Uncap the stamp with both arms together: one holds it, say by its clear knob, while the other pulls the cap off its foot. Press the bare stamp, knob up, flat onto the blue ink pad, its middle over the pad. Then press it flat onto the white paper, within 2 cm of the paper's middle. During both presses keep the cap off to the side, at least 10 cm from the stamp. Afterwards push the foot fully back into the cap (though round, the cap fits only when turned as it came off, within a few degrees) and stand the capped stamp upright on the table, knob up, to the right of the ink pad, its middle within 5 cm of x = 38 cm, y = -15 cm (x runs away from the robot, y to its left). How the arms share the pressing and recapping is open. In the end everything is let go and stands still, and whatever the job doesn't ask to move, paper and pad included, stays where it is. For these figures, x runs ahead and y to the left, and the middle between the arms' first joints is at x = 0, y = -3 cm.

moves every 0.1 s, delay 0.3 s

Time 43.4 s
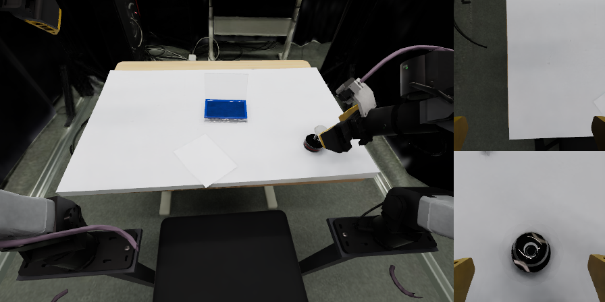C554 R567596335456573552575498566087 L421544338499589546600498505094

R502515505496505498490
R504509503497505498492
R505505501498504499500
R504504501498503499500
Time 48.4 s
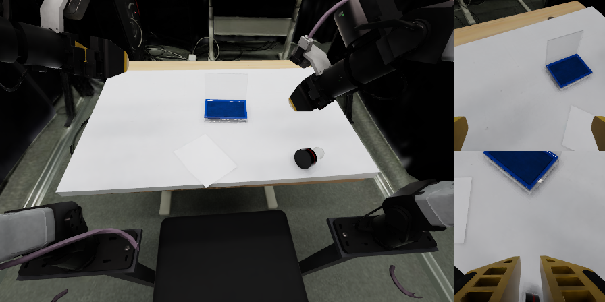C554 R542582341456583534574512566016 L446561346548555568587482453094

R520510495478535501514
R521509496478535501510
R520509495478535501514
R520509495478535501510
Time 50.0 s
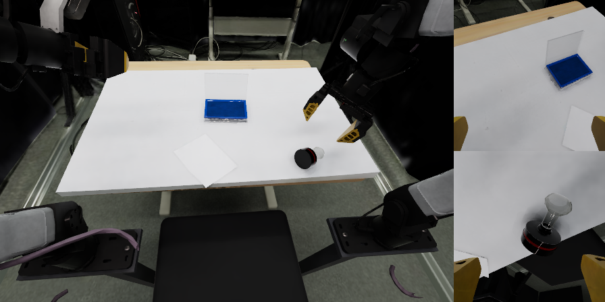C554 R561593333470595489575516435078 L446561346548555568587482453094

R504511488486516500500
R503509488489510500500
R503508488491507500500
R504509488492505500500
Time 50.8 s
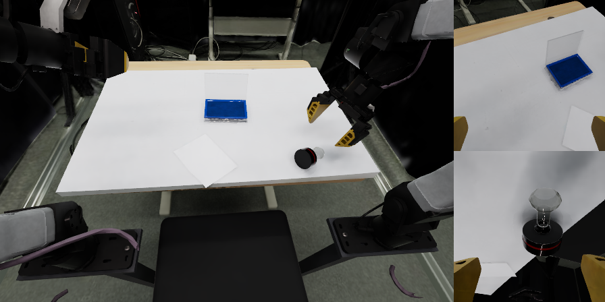C554 R563596333463591481552504415078 L446561346548555568587482453094

R501502497
hold
hold
hold
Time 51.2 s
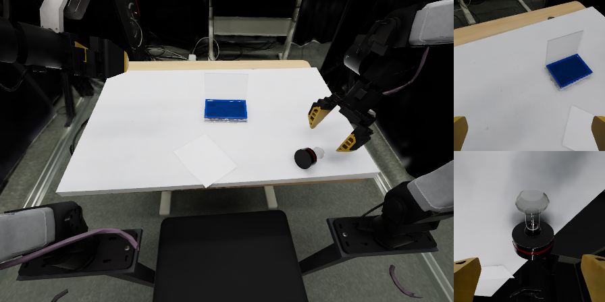C554 R564598331463590477550499413078 L446561346548555568587482453094

R500509500
R500518500
R500525500
R500528499499499499500
R500526499
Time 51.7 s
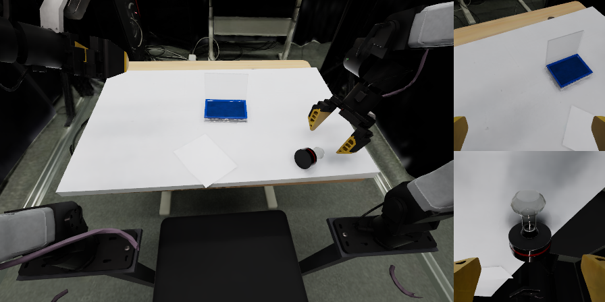C554 R564600330463590477550499413078 L446561346548555568587482453094

R499524499
R499519499500499500496
R500516499
R500514500500499500493
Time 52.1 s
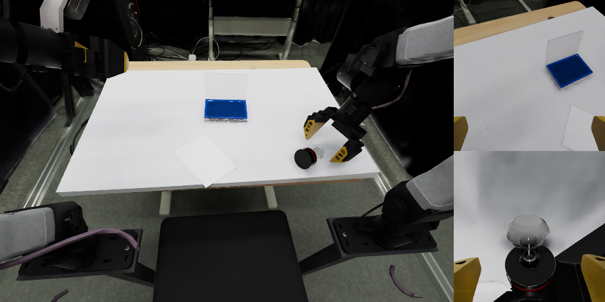C554 R564608330463590477550498413078 L446561346548555568587482453094

R499514501500499500495
R499510501
R499505500
R499502501
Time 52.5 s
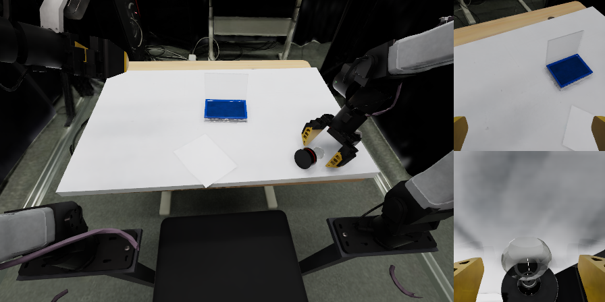C554 R564614330463590477550498413072 L446561346548555568587482453094

R499501502
R499501502
R499501502
hold
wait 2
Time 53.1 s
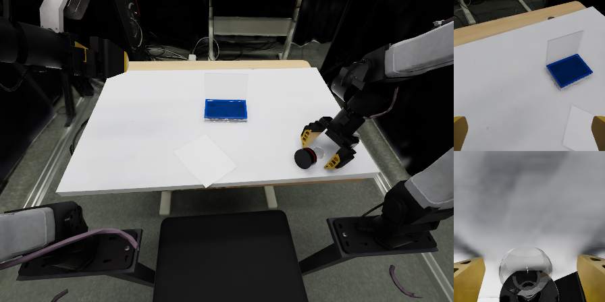C554 R564615330463590476550498413071 L446561346548555568587482453094

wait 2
R500500502501499500489
R500500503501499500489
R500500502501499500485
R500499502501500500490
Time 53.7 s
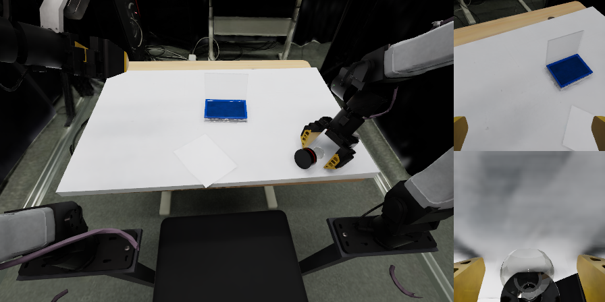C554 R564616330463590476550498413069 L446561346548555568587482453094

R500499502501500499488
R500499502500500499492
R500499502501500499490
R500499502501500500493
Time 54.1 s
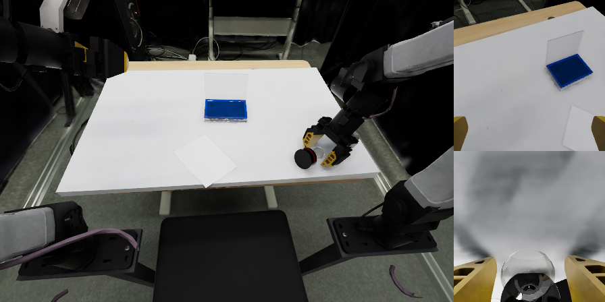C554 R564616330463590476550498414049 L446561346548555568587482453094

R500499502501500500460
R500499502501500500461
R500499502500500499469
R500499502500500500469
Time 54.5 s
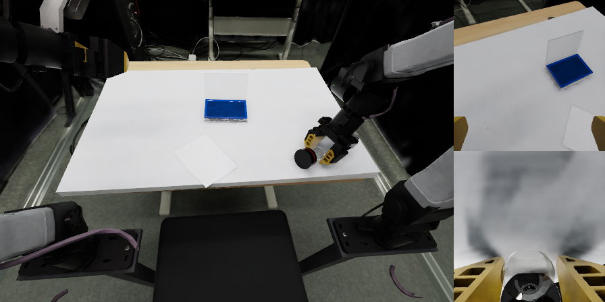C554 R564616330463590476550498414035 L446561346548555568587482453094

R500499502501500500469
R500499503
R500499502
R500499502
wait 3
R500485500
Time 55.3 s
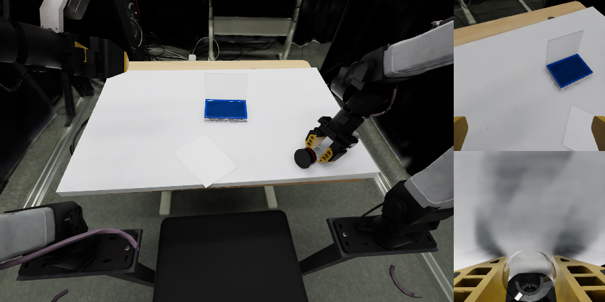C554 R564616330463590476550498414032 L446561346548555568587482453094

R500471500
R499458503503499499490
R498451507508498498490
R495458512515494495490
R494468514520492492490
R494478514522490490490
